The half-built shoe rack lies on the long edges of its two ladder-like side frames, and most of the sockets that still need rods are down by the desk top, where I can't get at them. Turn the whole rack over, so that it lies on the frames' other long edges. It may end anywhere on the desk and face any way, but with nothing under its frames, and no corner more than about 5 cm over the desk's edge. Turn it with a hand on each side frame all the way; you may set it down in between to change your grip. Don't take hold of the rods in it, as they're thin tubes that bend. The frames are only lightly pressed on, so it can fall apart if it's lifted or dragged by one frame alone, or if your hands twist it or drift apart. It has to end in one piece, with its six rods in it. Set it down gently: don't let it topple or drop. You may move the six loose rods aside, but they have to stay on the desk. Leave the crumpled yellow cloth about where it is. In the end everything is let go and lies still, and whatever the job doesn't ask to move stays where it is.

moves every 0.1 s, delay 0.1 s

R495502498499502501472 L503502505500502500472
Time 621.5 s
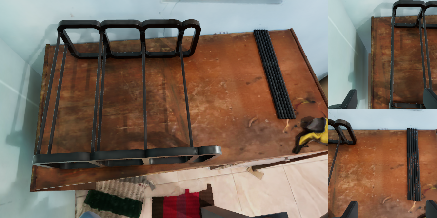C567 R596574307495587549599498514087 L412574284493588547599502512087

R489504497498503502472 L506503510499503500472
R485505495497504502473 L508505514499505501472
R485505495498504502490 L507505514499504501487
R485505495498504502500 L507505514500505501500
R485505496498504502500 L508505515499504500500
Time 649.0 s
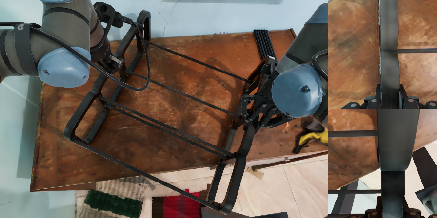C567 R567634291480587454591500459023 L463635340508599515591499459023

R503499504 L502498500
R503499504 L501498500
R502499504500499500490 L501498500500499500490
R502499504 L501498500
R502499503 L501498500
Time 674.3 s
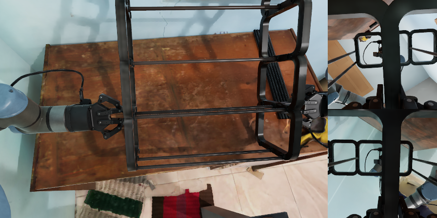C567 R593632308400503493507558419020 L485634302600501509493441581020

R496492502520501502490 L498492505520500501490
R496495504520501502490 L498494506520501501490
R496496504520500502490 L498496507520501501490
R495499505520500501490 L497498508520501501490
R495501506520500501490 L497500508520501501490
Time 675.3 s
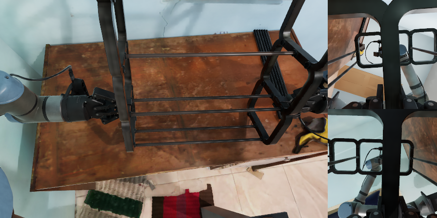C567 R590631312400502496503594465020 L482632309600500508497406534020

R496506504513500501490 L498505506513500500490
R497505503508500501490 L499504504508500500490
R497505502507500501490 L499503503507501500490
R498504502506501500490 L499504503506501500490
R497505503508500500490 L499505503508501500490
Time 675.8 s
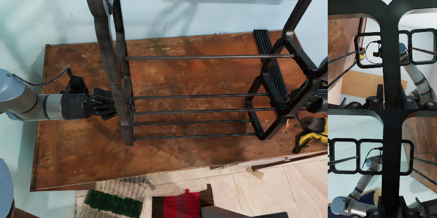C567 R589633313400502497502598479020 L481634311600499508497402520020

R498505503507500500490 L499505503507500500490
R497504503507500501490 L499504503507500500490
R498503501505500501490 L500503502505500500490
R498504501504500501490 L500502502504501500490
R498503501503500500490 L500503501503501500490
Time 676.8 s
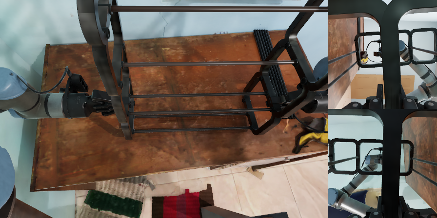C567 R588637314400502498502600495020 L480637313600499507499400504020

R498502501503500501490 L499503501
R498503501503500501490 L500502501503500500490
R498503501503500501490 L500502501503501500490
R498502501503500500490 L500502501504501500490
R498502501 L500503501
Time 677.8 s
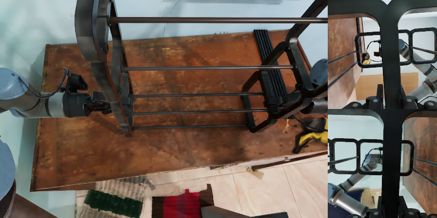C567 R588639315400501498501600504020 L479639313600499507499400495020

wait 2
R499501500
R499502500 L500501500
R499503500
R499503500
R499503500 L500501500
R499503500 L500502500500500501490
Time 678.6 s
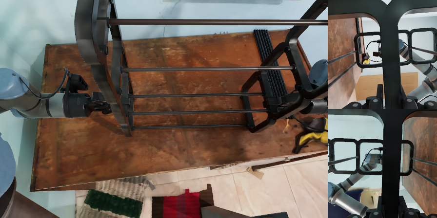C567 R588640315400501498501600504020 L479639314600498507499400495020

R499503500 L500502500
R499502500
R499502500 L501500499
R499503500 L501501499
R499503500
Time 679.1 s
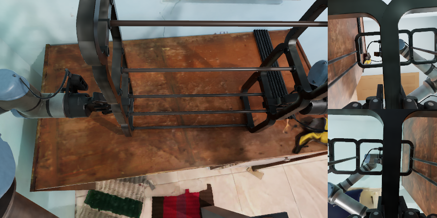C567 R588641315400501498501600504020 L479640314600499507500400495020

R500500500 L500500500
R500500500
hold
hold
R499501500 L501501499
R499502499
R499502499 L501501499
R500500500 L500500500
R500500500
R501500500 L499500500
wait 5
R500501500 L499501500
L499502500
R500502500 L500502500
hold
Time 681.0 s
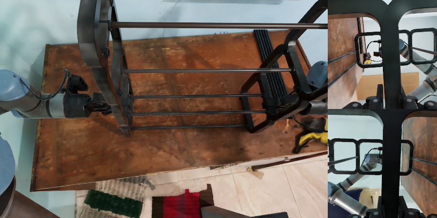C567 R588641315400501498501600504020 L479641314600499506499400495020

L500501500
R500501500 L500502500
R500502500 L500502500
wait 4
R500500500 L502500500
L503500500
L503500500
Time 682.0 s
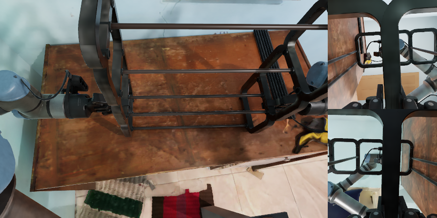C567 R588642315400501498501600504020 L479641314600499507499400495020

hold
R500500500500500500522
R500500500500500500522
R500500500500500500522
R500500500500500500513
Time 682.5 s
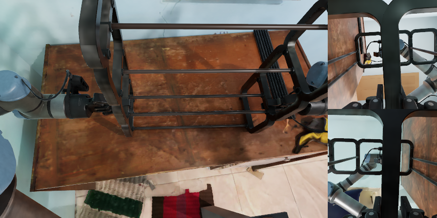C567 R588642315400501498501600504035 L479641314600499507499400495020

hold
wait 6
R506500500
R512500500
R517499501
R516499500
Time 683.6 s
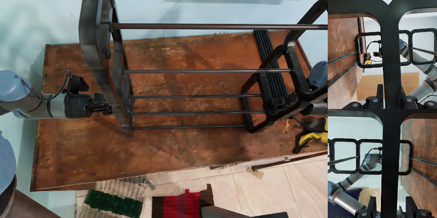C567 R590642315400501498501600505042 L479641314600499507499400495020

R516499500
R516500500
R511494503
R505488505
R500484506
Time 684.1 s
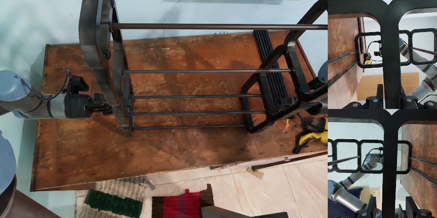C567 R597641315400501498501600504042 L479641314600499507499400495020

R499483506
R499483507
R499486506
R499486506
R499485505
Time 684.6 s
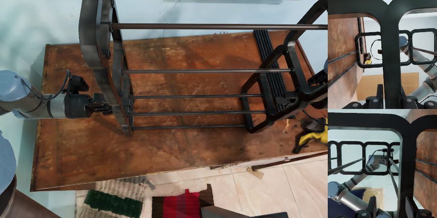C567 R597635318400501498501600504042 L479641314600499507499400495020

R499482507
R499483507
R498483507
R499486505
R499491503486500500500
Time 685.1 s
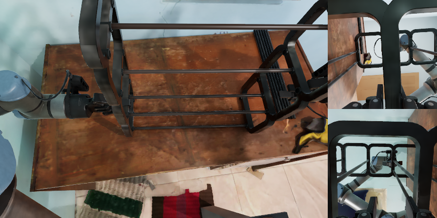C567 R597628320400501498501600504042 L479641314600499507499400495020

R499496501472500499500
R499499500452501499500
R499500500443501499500
R500499500437501499500
R500499500437501499500
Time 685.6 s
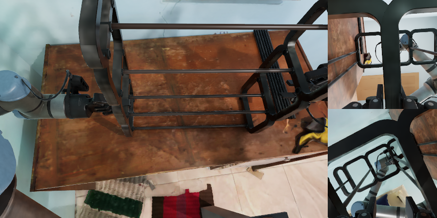C567 R596627321400501498502585448042 L479641314600499507499400495020

R500499501437501499500
R500500501436502499500
R500499500436501499500
R500499500437501499500
R500499500437501499500
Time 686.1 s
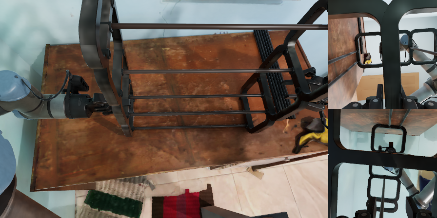C567 R597627321400501498502501400042 L479641314600499507499400495020

R500499500437501499500
R500499500438501499500
R500499500440501499500
R499499500445501499500
R500499500450501499500
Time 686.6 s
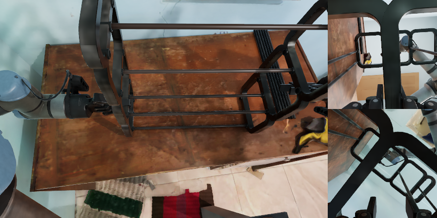C567 R597627321400501498500418443042 L479641314600499507499400495020

R499493503468499499500
R499488505484497499500
R499483506495495500500
R499485505495495500500
R499485505494495500500
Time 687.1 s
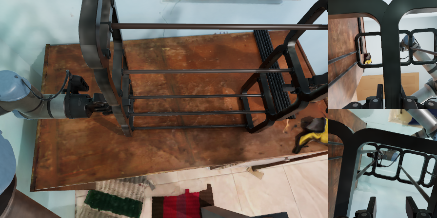C567 R597623322400502495500402479042 L479641314600499507499400495020

R499485505495496500500
R499485505495496500500
R499486505495496500500
R499487505495495500500
R499488505495496500500
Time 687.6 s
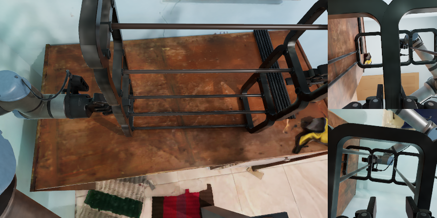C567 R596617325401501488501401487042 L479641314600499507499400495020

R499492503497497500500
R499493502497498500500
R499493502497498500500
R499491503497497500500
R499492503497497500500
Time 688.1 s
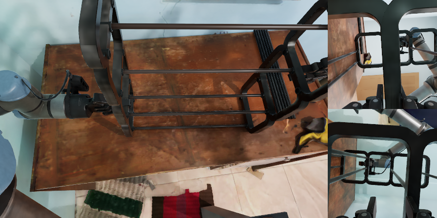C567 R596613326401500484501400492042 L479641314600499507499400495020

R499493503498497500500
R499494502497498500500
R499494502
R500494502498499500500
R499495502498499500500
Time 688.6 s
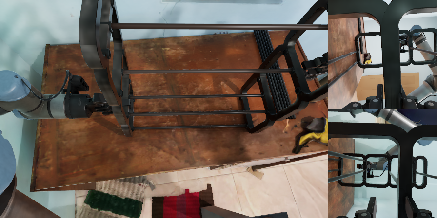C567 R596610327402500481501400495042 L479641314600499507499400495020

R499497501
R499497501498499500500
R500497501
R499496502499498500500
R499497501
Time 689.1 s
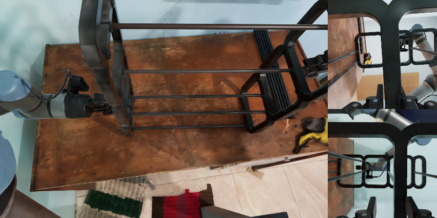C567 R596609328402500480501400497042 L479641314600499507499400495020

R499497501499498500500
R499497501
R499496501498499500500
R499497501
R500497501
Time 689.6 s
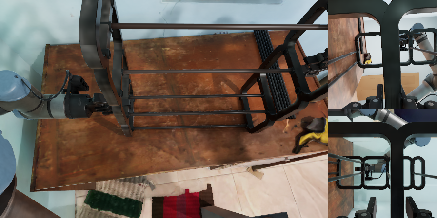C567 R596607328402500478501400498042 L479641314600499507499400495020

R499497501499499500500
R499496501
R499497501498499500500
R499497501
hold
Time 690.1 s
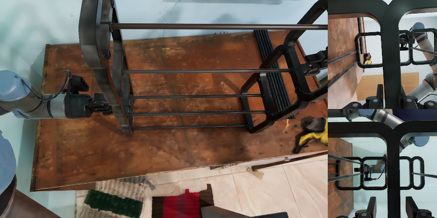C567 R596606329403499477501400500042 L479641314600499507499400495020

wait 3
R496499499
R493499498
R491499497
R492499498
R493499498
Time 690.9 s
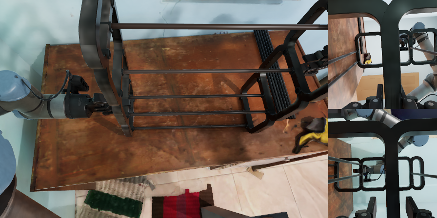C567 R594606328403499477501400501042 L479641314600499507499400495020

R493499498
R494499498
R494499499
R495499499
R495499499
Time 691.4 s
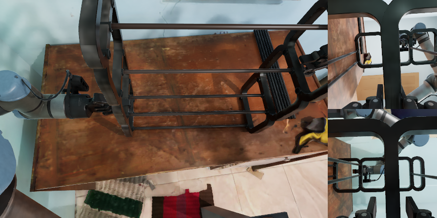C567 R591605328403499477501400501042 L479641314600499507499400495020

R496500499
R496500499500499500493
R497500499500499500493
R497499499500500500493
R497499499
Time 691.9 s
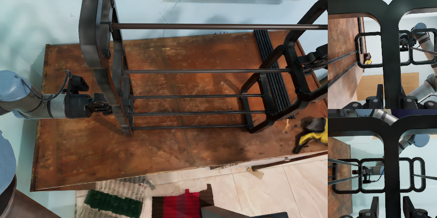C567 R590605327403499476501400501035 L479641314600499507499400495020

R497499499
R497499498
R497500499
R497500499
R497500499
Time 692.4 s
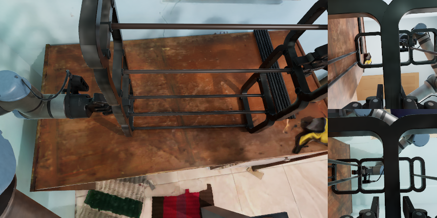C567 R588605327403499476501400501034 L479641314600499507499400495020

R497499499
R497499499
R497499499
R498500499
R498500500501500500465
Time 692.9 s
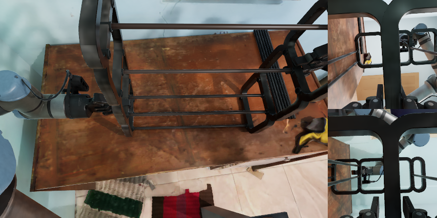C567 R587605326403499476501400501034 L479641314600499507499400495020

R499500500501500500465
R500500500501500500467
R501499500500500500479
R501499500500500500480
R501499500500500500480
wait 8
R500497500 L501497500
R500494500 L501495500
R500492500 L500492500
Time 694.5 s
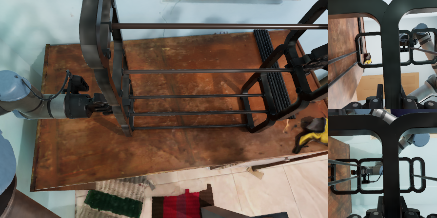C567 R587604326403499476501400501020 L479641314600499507499400495020

R500491500 L500491500
R499494501 L500493503
R499496503502500500490 L499496506502500501490
R498497505503500500490 L498498511503500501490
R497497507504500500490 L498498513504501500490
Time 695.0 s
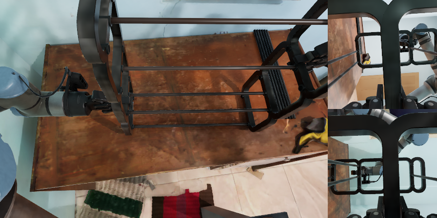C567 R587602327403499476501400500020 L479638315600499507500400494020

R497497508504501500490 L498498515504501500490
R497497509504501500490 L499498516504501500490
R497498509504501500490 L499498515504500500490
R497498509505500500490 L499498516505500500490
R497498508505500500490 L498498515505501500490
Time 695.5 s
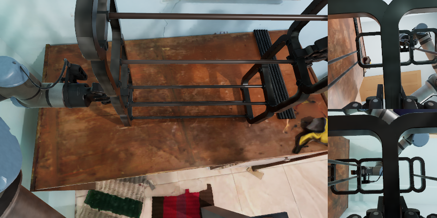C567 R586600330403500477501400494020 L478638321600499506500401488020

R497498508506500500490 L498498516505501500490
R497498507506501500490 L498498515505501500490
R497498507506501500490 L499498516506500500490
R497498507506501500490 L499498515505500501490
R497497506507500500490 L499499516506501500490
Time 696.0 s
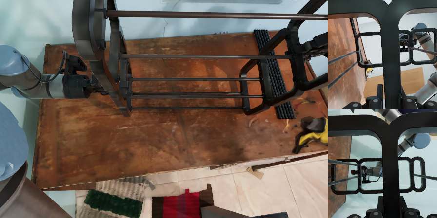C567 R586599333402502478501401486020 L477637328600499505500402480020

R498497506507500500490 L499499516506501500490
R498497506508500500490 L499499516507501500490
R498498506508500500490 L499498516507500501490
R497499505509500500490 L499498516508500500490
R497498504509500500490 L500499517509500500490
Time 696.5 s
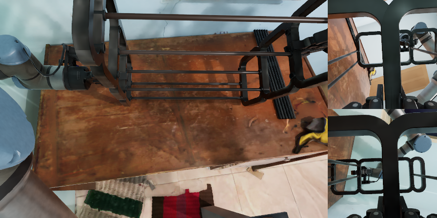C567 R585599336402504479502403476020 L476636335600499504500405470020

R498499503510501500490 L500499516509501500490
R498500502510501500490 L500500516510501501490
R498501502510501500490 L500500516510501500490
R499502501511500500490 L501501515511500500490
R499504500513500500490 L501501516512500500490
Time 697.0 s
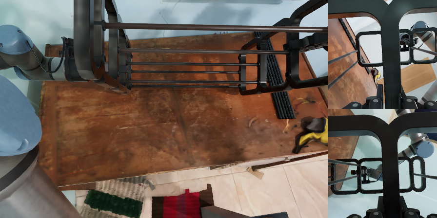C567 R584599337402507480501408462020 L476636343600498503500410456020

R499505499513500500490 L501501516512500500490
R500507498514500500490 L502502516513501500490
R501509497515500501490 L502503516515500500490
R501509497515500500490 L502504513514500500490
R501511496514500500490 L502505512513500500490
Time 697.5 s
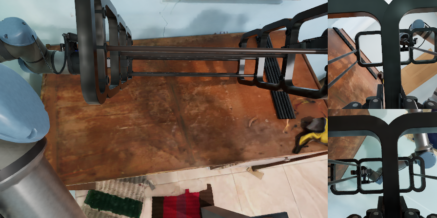C567 R585602336402510482502417444020 L476637350600498503500421438020

R502512496514500500490 L503506512513500500490
R502513496514500501490 L503506511513500501490
R502513496513500500490 L503506510512500500490
R502514496512500500490 L503506508511500500490
R502514496512500500490 L503507508512500500490
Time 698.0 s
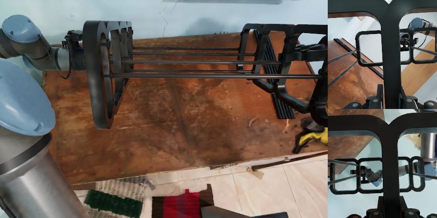C567 R585608335402513484502430428020 L477640354600498502500435424020

R502515496512500500490 L503507507511500501490
R502515496511500500490 L503507507511500501490
R502514497510500500490 L503506506510500500490
R502514497510500500490 L503506505510500500490
R502515497510500500490 L503507505509500500490
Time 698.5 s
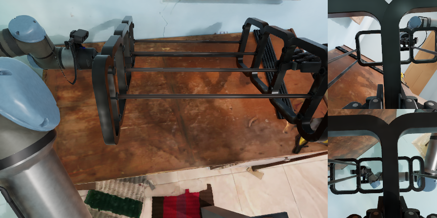C567 R586614333402516486503443418020 L478643357600498502501449414020

R503515497510500500490 L503507505509500500490
R502515499510500500490 L503507506509500500490
R502516499509500500490 L502507505509500500490
R502517499509500500490 L502508505508500500490
R503516499508500501490 L503508504508500500490
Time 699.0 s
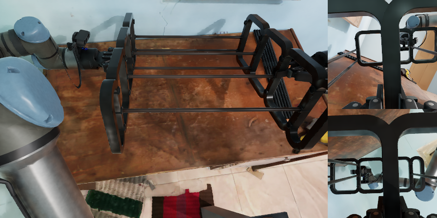C567 R588621332402518488503456410020 L479646359600498502501461408020

R503517499508500501490 L503508505508500500490
R502516499508500500490 L503507504508500501490
R502516499508500500490 L502507505508500501490
R502516499508500500490 L502507504508500500490
R502516500508500500490 L503507504508500500490
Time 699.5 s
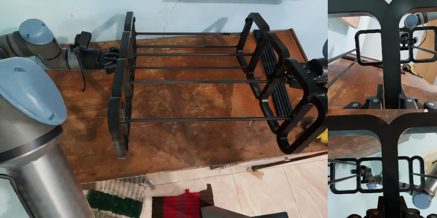C567 R589628331402518490503467406020 L480649361600498502501473404020

R502517500508500500490 L503508504508500500490
R502517501508500500490 L503507505507500500490
R502515501507500501490 L502507504507500500490
R501515501507500500490 L502507504506500500490
R502515501506500500490 L502507504506499501490
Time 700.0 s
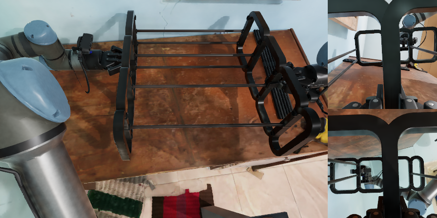C567 R590635331402519492504479402020 L481652363600498502502484401020

R502515501506500500490 L503507504506500500490
R501510501504500500490 L502504503505500500490
R501509501504500500490 L502503502505500500490
R501509501504500500490 L501504502504500500490
R501510502505500501490 L502505503504500500490
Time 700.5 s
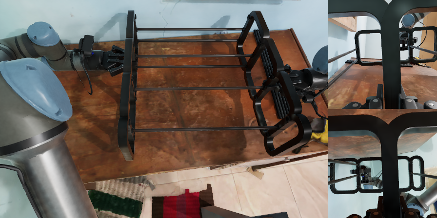C567 R590640331402520493504486401020 L481655364600498502502492400020

R500510502504500500490 L502504503504500500490
R500509502504500500490 L502504502503500500490
R500506501 L501503501
R500505500 L501502501502500500490
R501505501502500500490 L501502501
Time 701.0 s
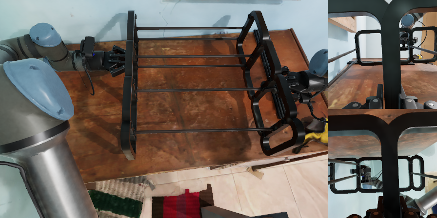C567 R591644332402520494504491400020 L481657365600497502502497400020

R501506501503500500490 L502503502503500501490
R501506501503500500490 L502503502
R500505501 L501502502502500500490
R500505501502500500490 L501500502
R500505501 L501501502502500500490
